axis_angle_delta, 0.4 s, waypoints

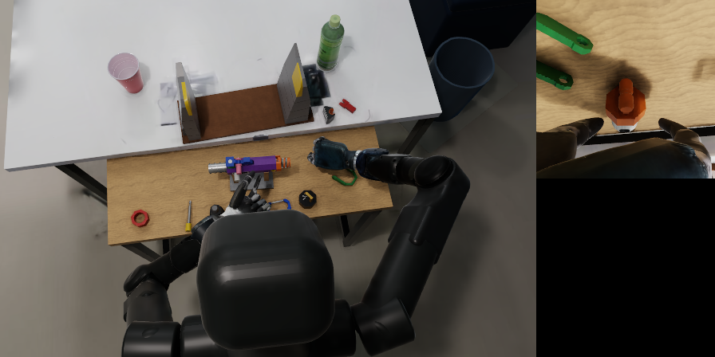R 483 -211 -1, 38 -3 -92, 11 99 1, 53, tips -20 89 158, -25 161 173, -25 101 110, -42 106 103, -57 111 98. L 392 -6 132, 86 -47 22, 11 -25 -96, 53, tips 7 87 166, 3 150 184, 26 102 112, 42 102 104, 58 110 101. Camera 7 -12 1219, 32 -2 -95, -11 -99 -1

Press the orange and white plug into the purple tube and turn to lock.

right position: 0.0 0.2 0.1; rotation: 0.47 0.82 -0.34 0.3; gripper: 5.9; thumb: 0.0 0.1 0.0; index: 0.0 0.0 0.0
left position: 2.7 -0.1 -6.2; rotation: 0.95 0.29 -0.12 16.1; gripper: 5.9; thumb: 0.0 0.1 0.0; index: 0.0 0.0 0.0
